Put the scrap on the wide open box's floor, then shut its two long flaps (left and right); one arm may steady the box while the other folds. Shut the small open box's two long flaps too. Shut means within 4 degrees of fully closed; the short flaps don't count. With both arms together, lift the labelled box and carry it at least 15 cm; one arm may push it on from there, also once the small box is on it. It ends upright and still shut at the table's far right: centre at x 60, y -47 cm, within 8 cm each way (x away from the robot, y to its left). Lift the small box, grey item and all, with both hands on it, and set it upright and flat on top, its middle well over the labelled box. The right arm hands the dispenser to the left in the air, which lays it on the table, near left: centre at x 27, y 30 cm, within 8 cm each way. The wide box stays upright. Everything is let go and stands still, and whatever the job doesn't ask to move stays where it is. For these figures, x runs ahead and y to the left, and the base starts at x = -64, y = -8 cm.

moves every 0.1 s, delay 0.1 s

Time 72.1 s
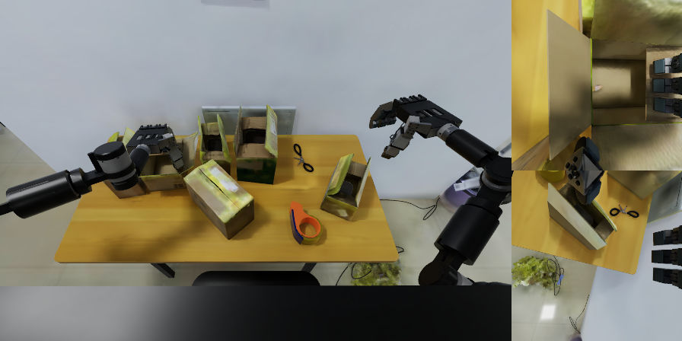C554 R606646381493598483460481410114e598637277 L423679390514594469432532566114e358611307 E500554

L500491500
L500488500
L500491501
L500498500
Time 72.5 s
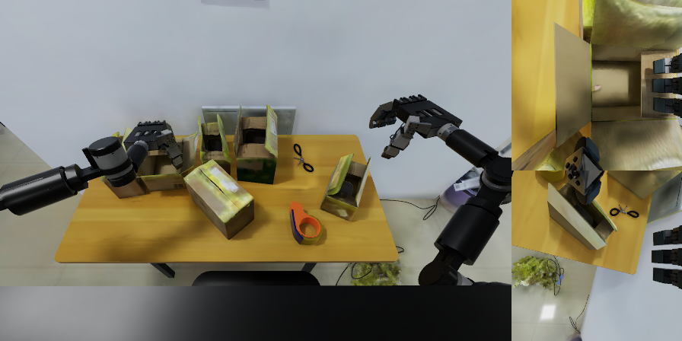C554 R606646381493598483460481410114e598637277 L423675390514594469432532566114e356609308 E500554

hold
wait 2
L497491496504503503500e494495500
L493472485513508509500e482485499
L491455474520511511500e476479498
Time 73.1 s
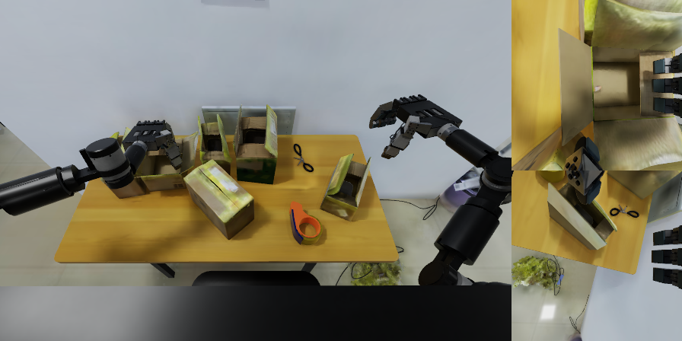C554 R606646381493598483460481410114e598637277 L422672388509596473433526570114e354607308 E500554

L494460476517508508500e480482498
L497481489508503503500e492492499
L499496498
hold
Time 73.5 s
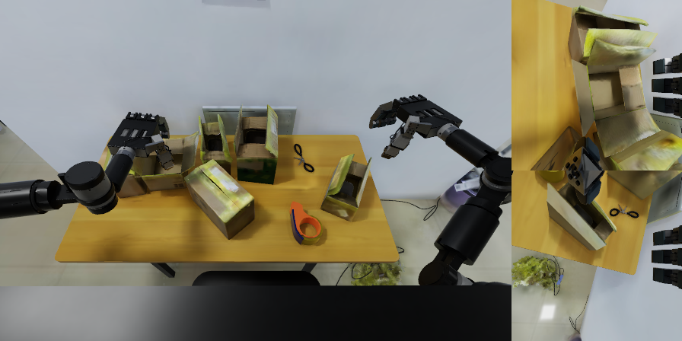C554 R606646381493598483460481410114e598637277 L421659380499600491439507579114e348601307 E500554

hold
hold
L497503499501500501500e499499500
L490507497504501503500e496497499
L484511494507503505500e493495497
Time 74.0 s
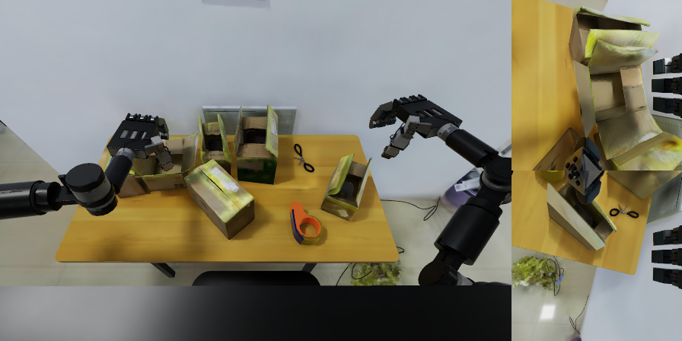C554 R606646381493598483460481410114e598637277 L420660380499600492439506579114e347601307 E500554

L483510491509505506500e492494497
L486507490509506505500e493495498
L492504492506505503500e495496498
L497501496503502502500e498499499
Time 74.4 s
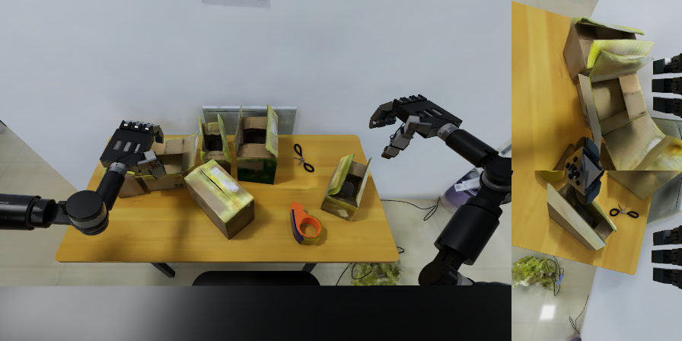C554 R606646381493598483460481410114e598637277 L414664376492600503445493583114e345599306 E500554

L499500500
hold
hold
hold
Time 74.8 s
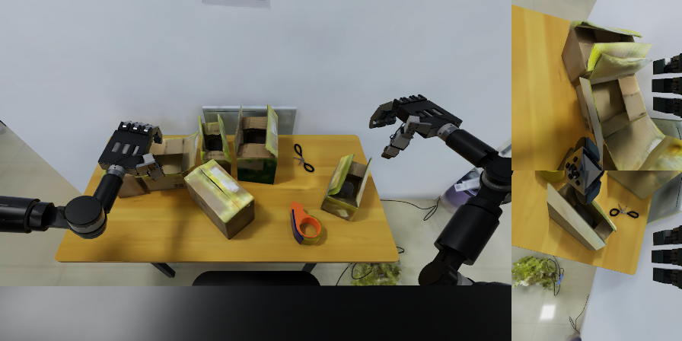C554 R606646381493598483460481410114e598637277 L413664375491599505446490583114e345599306 E500554

hold
L500506501
L500512502
L500513501
L500513501
L500514502
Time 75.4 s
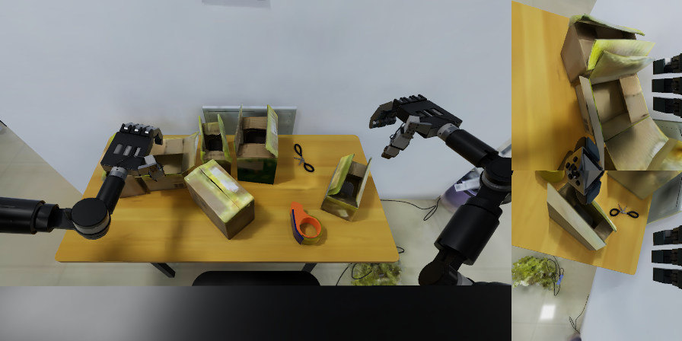C554 R606646381493598483460481410114e598637277 L413667377491599506445490583114e346601306 E500554

L500513502
L500512504
L500512506
L500505509
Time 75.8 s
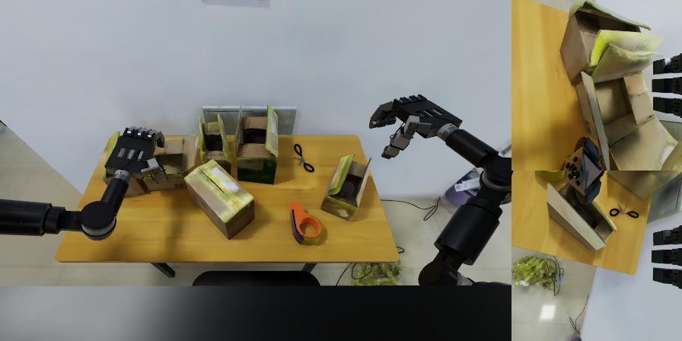C554 R606646381493598483460481410114e598637277 L413673378491599506445490583114e348603306 E500554

L500498512
L499497511
L499496512
L499496513
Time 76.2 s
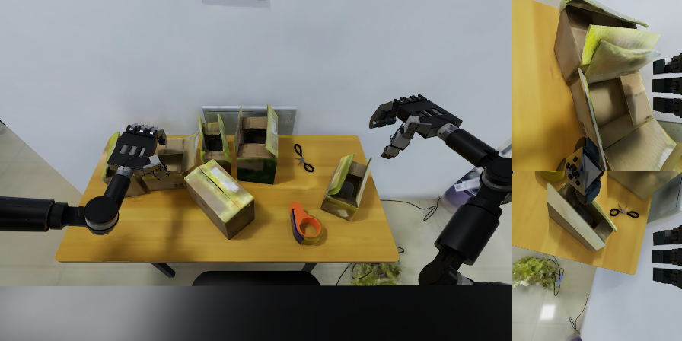C554 R606646381493598483460481410114e598637277 L413672382490599506446490583114e348603306 E500554

L499496512
L499497512
L499497513
L499497512
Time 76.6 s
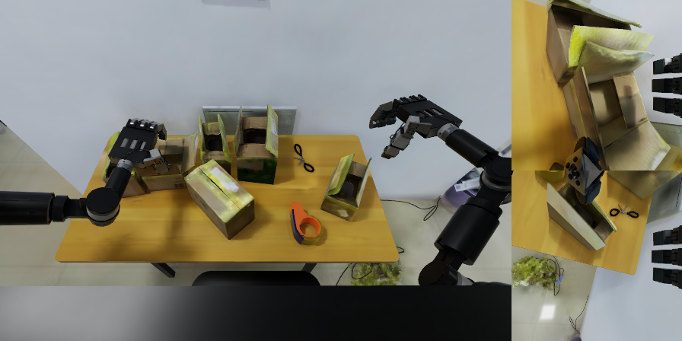C554 R606646381493598483460481410114e598637277 L412671387490599506446490583114e349601308 E500554

L499499513
L499500514
L499500512
L499502512
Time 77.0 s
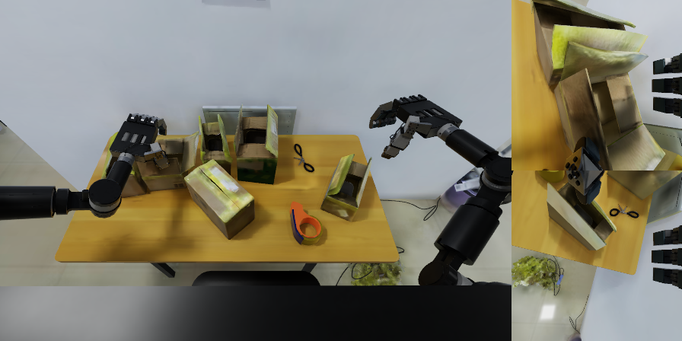C554 R606646381493598483460481410114e598637277 L412671393490599506446489583114e349601309 E500554

L499504513
L499504512
L499505511
L499507512
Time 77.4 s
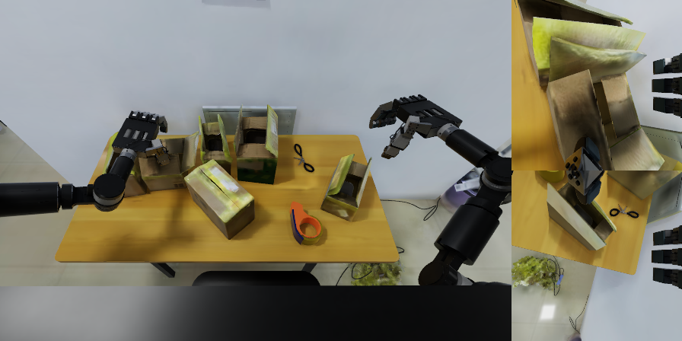C554 R606646381493598483460481410114e598637277 L411672398490599506445490583114e351601310 E500554

L500507511
L500508509
L500510509
L499509508
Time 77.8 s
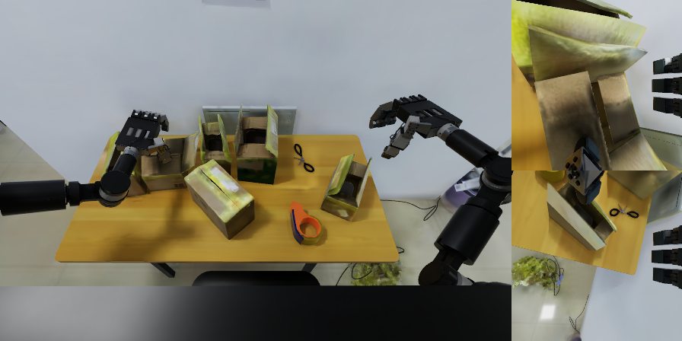C554 R606646381493598483460481410114e598637277 L411675403491599506445490583114e354603311 E500554

L500510507
L500512506
L500511504
L500507502
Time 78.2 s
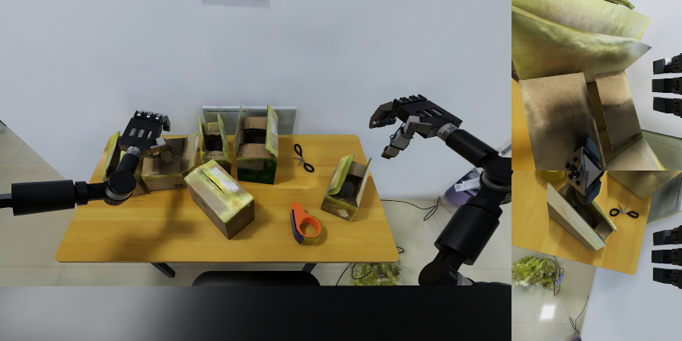C554 R606646381493598483460481410114e598637277 L410679406491599506445490583114e357605311 E500554

L500506502
L501508502
L501509502
L500508502
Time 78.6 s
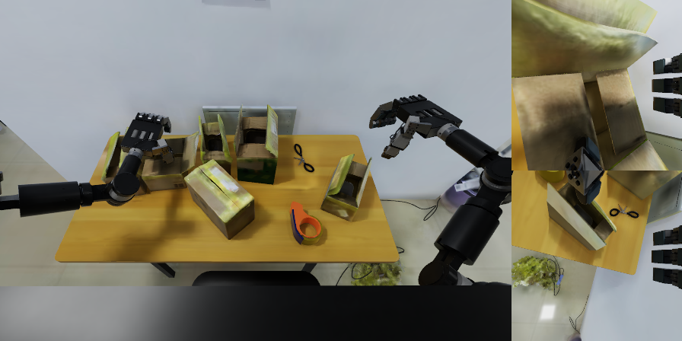C554 R606646381493598483460481410114e598637277 L410682407491599506445490583114e359606311 E500554

L500507502
L500498501
L501489500
L500491500
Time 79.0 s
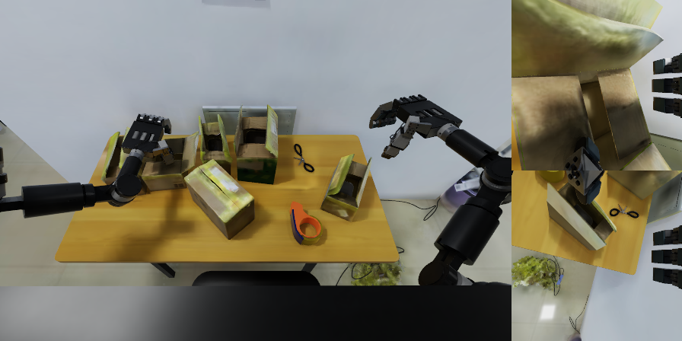C554 R606646381493598483460481410114e598637277 L410683407490599506446489583114e360607311 E500554

L500491500
L500488500
L500492501
L499498501
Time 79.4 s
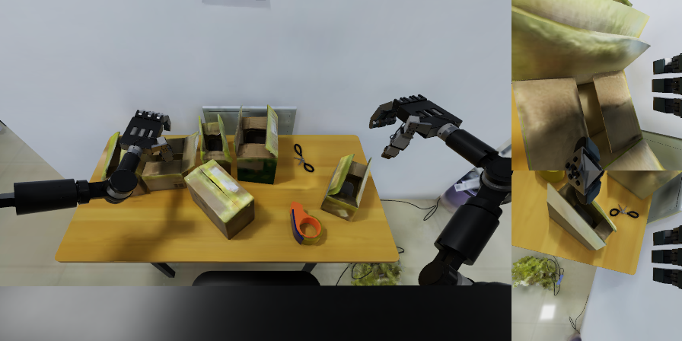C554 R606646381493598483460481410114e598637277 L410679407490599506446489583114e357605311 E500554

hold
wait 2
L498499501500499499500e499500500
L493495507500495499500e500501500
L486489514500491498500e502503500
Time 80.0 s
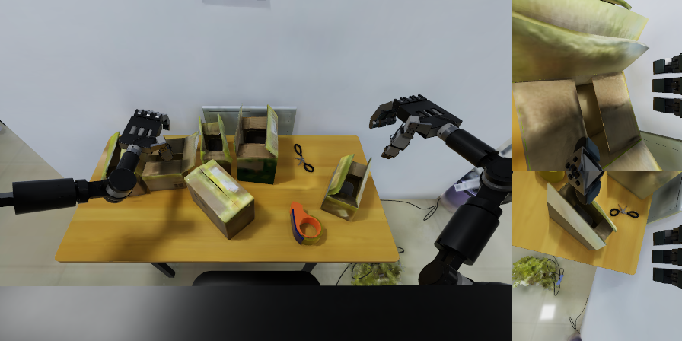C554 R606646381493598483460481410114e598637277 L409678408490599506444490582114e357605311 E500554

L479485519501487497500e503504499
L472483521500483496500e505505500
L467483520498480495500e506505500
L463483518497479494500e506506500
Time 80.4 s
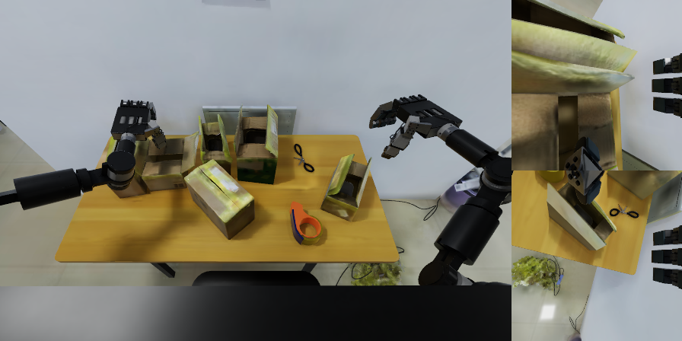C554 R606646381493598483460481410114e598637277 L399671416493600505428492568114e359606312 E500554

L462484514496478493500e507506500
L461487509494478492500e507505501
L463490505493479490500e506504502
L467492501492480489500e506504502
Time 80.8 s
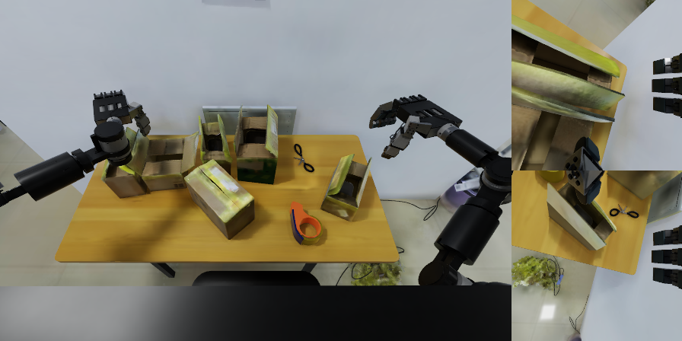C554 R606646381493598483460481410114e598637277 L382664422503600497409504542114e361608312 E500554

L471494497491483489500e506504502
L477495494492485488500e504503501
L482496493492488488500e504503502
L486496494493491489500e503502502
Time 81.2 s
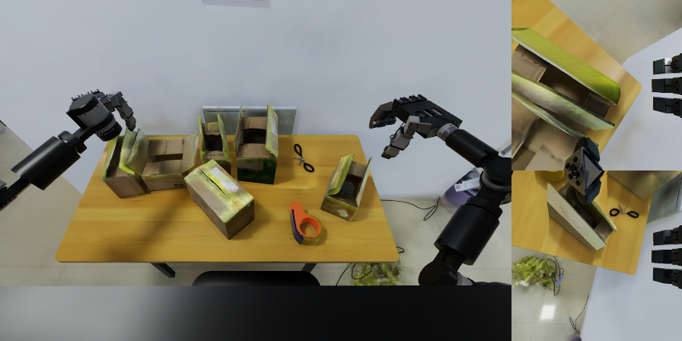C554 R606646381493598483460481410114e598637277 L370662420521597487404523517114e363609313 E500554

L491497495495493491500e503501502
L494498496496495494500e502501502
L497499497497497496500e502500501
Le500500500
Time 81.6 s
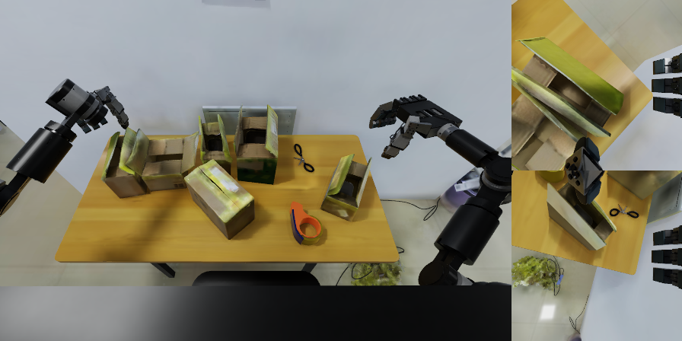C554 R606646381493598483460481410114e598637277 L367660418533593482406534507114e364610313 E500554

hold
hold
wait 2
L501506500
L502512499
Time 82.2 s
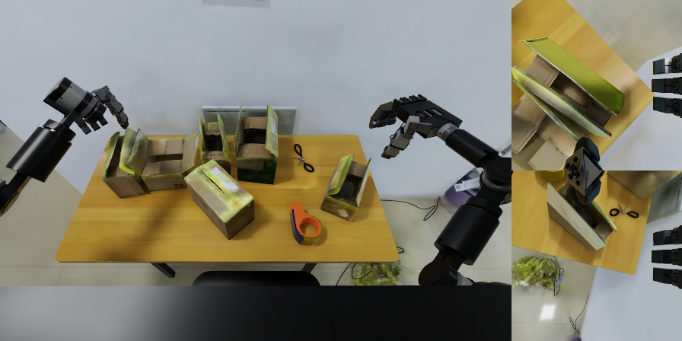C554 R606646381493598483460481410114e598637277 L367660418534592482407536506114e364610313 E500554

L501511499
L502511499
L502513499
L502510498
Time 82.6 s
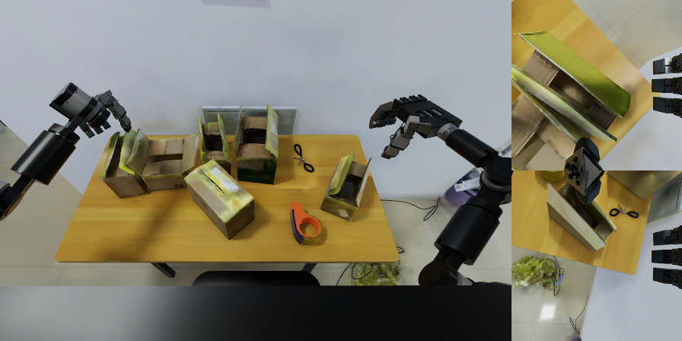C554 R606646381493598483460481410114e598637277 L368665417535592482407536505114e366611313 E500554

L502510498500501500500
L502513499
L501511499
L502511499
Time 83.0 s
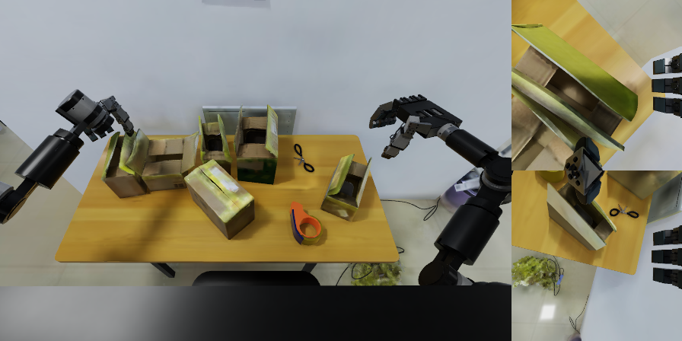C554 R606646381493598483460481410114e598637277 L369670417535592482407537506114e367613312 E500554

L502513498
L502511498
L507504501500503502500
L512500503500505504500
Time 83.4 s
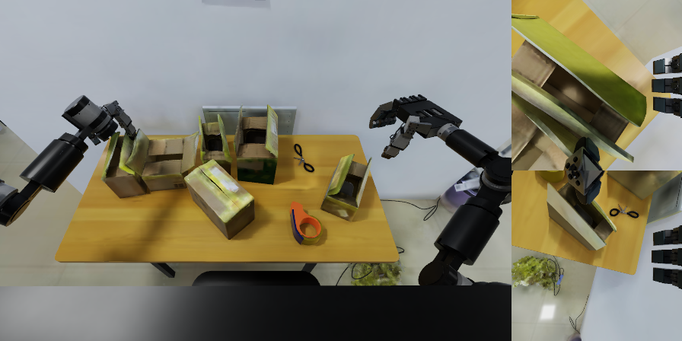C554 R606646381493598483460481410114e598637277 L370674416534592481407536507114e368614311 E500554

L512500503500504503500
L512500503500505504500
L512499504500507505500
L512499503500506504500
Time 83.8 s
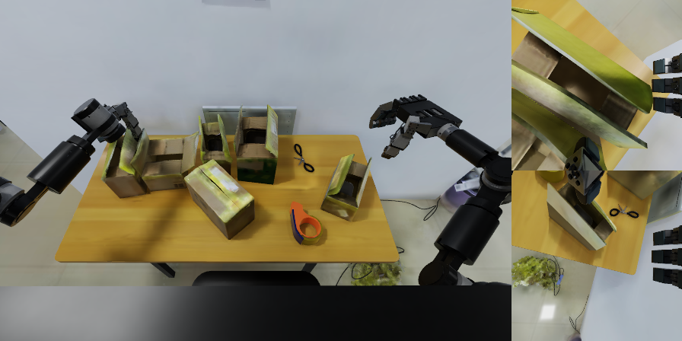C554 R606646381493598483460481410114e598637277 L374675417527594478406530514114e370615311 E500554

L511499504500507506500
L513500505500510508500
L512500504500508507500
L511501504500508506500
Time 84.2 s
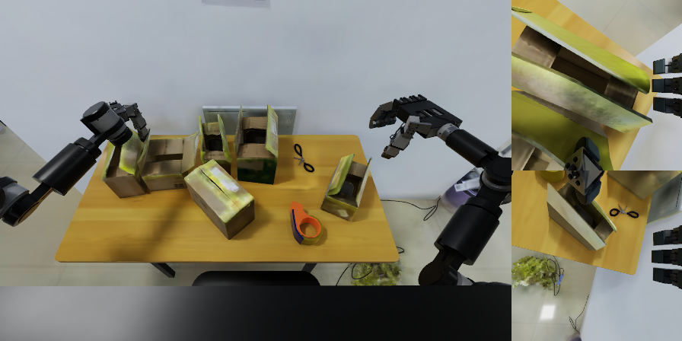C554 R606646381493598483460481410114e598637277 L379674418516596476406522524114e372615311 E500554

L512501505500511507500
L511501504500509506500
L510501503500509506500
L512503504500511507500
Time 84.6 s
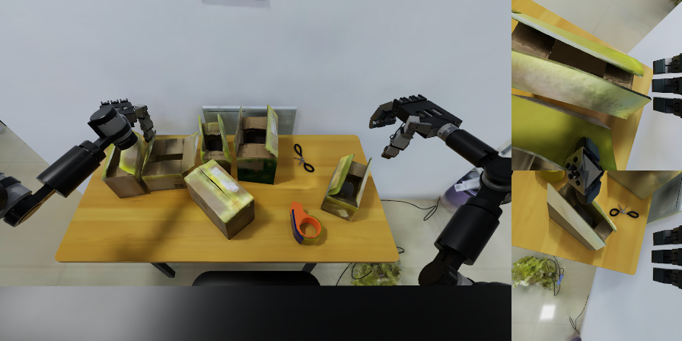C554 R606646381493598483460481410114e598637277 L384675420503597474408513537114e373615311 E500554

L511503504500509506500
L510504503500509505500
L512506504500510505500
L510506503500508504500
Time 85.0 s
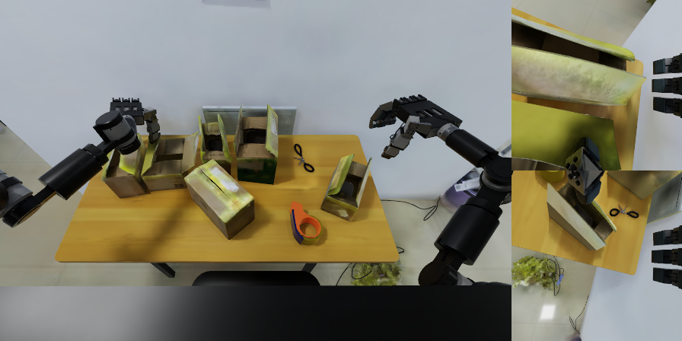C554 R606646381493598483460481410114e598637277 L389676422491596475414506550114e373616311 E500554

L508507502500508504500
L509508502500508504500
L507507502500507503500
L506508502500506502500
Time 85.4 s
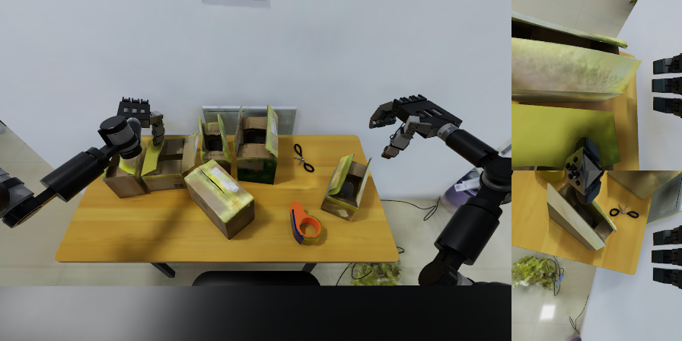C554 R606646381493598483460481410114e598637277 L392679423483596476420501560114e373616311 E500554

L507508502500505502500
L506507501500505502500
L506507501500505501500
L502498501
